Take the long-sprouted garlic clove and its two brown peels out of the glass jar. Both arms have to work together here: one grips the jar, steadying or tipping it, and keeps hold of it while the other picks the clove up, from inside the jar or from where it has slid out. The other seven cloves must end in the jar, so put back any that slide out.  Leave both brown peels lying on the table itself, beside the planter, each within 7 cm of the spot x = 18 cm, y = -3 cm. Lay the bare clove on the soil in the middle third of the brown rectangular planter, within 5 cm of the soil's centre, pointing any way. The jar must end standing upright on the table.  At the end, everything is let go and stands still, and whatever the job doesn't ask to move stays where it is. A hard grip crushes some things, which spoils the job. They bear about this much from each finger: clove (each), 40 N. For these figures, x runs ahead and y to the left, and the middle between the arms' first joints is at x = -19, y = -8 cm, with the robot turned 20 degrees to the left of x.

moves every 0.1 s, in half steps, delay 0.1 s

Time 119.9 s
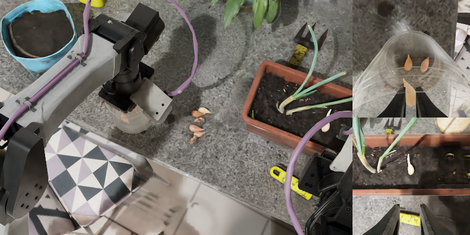C571 R569662290529569567592500461020 L477692326498600500447499415010

L500520500498500498508
L498518498
L496518496
L496518496
L498518494
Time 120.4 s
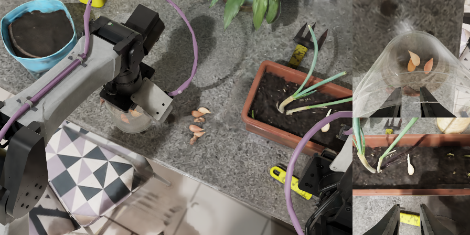C571 R569662290529569567592500461020 L478693327499600501447500415018

L498514494
L500482494498500500495
L502450498500500500495
L502422500
L502402500
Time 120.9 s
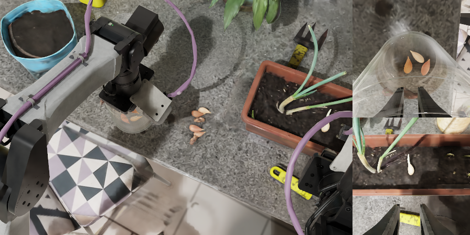C571 R569662290529569567592500461020 L478691327499600500447499415014

L500398490502498500500
L497400480500496502500
L514406453518484507500
L531406435537470510500
L553428424542468508512
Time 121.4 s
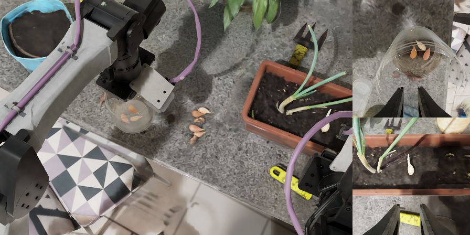C571 R569662290529569567592500461020 L480678324496600504450502413014

L569446439546468504512
L565490475530476495507
L560524497514484491500
L563556515495500486500
L575584517483514483500
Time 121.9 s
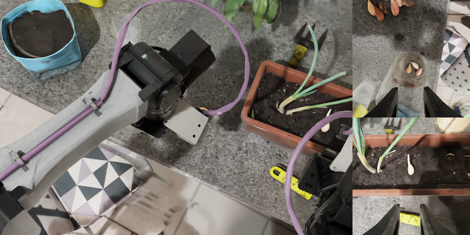C571 R569662290529569567592500461020 L493677313496599516456513411025

L585602516471524477500
L593596516467532471500
L587570518473530469500
L577552517477528471500
L556540507485522477500
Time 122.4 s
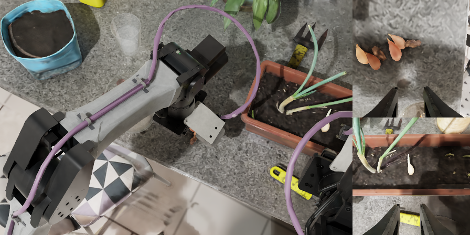C571 R569662290529569567592500461020 L506700315506600493443498418025

L544538504489518480500
L528522503493512486500
L520506505498506490500
L514494505502504492500
L514486507504502494500
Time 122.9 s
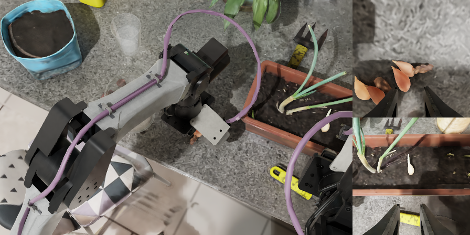C571 R569662290529569567592500461020 L510706315511599487437496422025

L512486507504500494500
L510486506
L510486506
L508486506
L506488504
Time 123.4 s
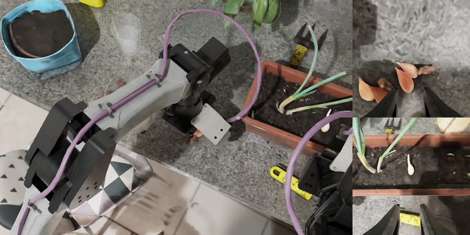C571 R569662290529569567592500461020 L511706316512598487437498422025

L502492502
L500494500
L500494500
L500494500
L500494500
L500494500
L500494500
L500494500
L500496500
L500496500
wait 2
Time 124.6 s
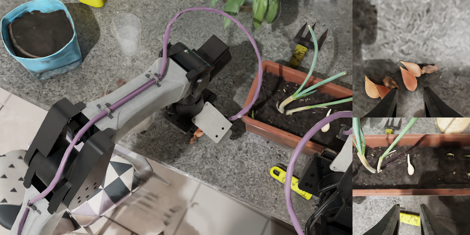C571 R569662290529569567592500461020 L511705316513598488437499422025

hold
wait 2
L498516498498496500500
L498532498498492500500
L498540498498494500500
L500542500
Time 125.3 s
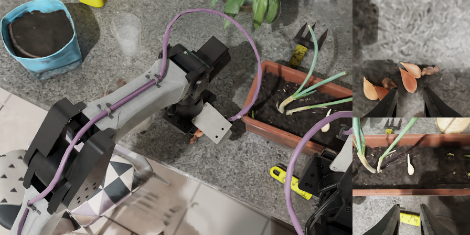C571 R569662290529569567592500461020 L511707316513598488439499421025

L502530504
L500526502
L498524498
L496524496
L494524496496498504500
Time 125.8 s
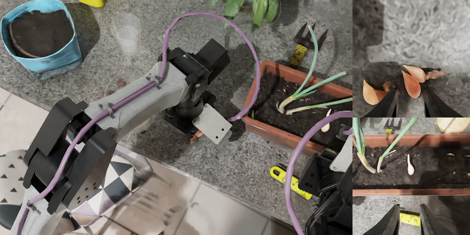C571 R569662290529569567592500461020 L512708317515598490439501421025

L494522496496498504500
L494522494496498504500
L494522496
L496520496
L496516498
